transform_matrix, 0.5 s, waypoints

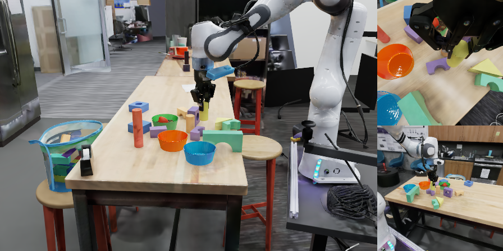R 462 -54 125, -4 -2 -100, -46 -89 4, 32. Camera 202 1276 569, 22 -91 -36, -97 -24 0
matrix: 0.885 -0.464 -0.040 0.462 -0.465 -0.885 -0.019 -0.054 -0.026 0.036 -0.999 0.125; gripper: 0.032

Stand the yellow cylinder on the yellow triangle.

matrix: 0.863 -0.505 0.000 0.401 -0.505 -0.863 -0.001 -0.159 0.001 0.001 -1.000 0.122; gripper: 0.000
